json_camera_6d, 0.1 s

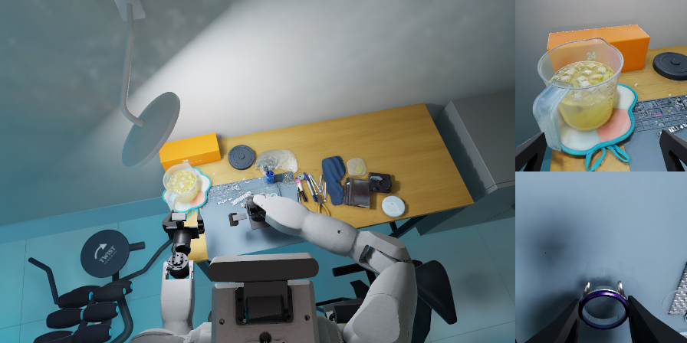R 1 189 1338, 0 41 91, -21 -89 40, 39. L -255 145 1245, -4 -72 69, 100 -2 4, 89. Camera 1327, 0 -43 -90
{"right": {"position": [0.001, 0.189, 1.338], "rotation": [-0.978, 0.190, -0.088, -0.209, -0.894, 0.396], "gripper": 0.039}, "left": {"position": [-0.255, 0.145, 1.245], "rotation": [0.011, -0.695, -0.719, 0.999, -0.021, 0.036], "gripper": 0.089}}

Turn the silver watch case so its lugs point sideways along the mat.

{"right": {"position": [-0.001, 0.206, 1.348], "rotation": [-0.988, 0.136, -0.070, -0.153, -0.892, 0.425], "gripper": 0.034}, "left": {"position": [-0.255, 0.145, 1.245], "rotation": [0.011, -0.695, -0.719, 0.999, -0.021, 0.036], "gripper": 0.089}}
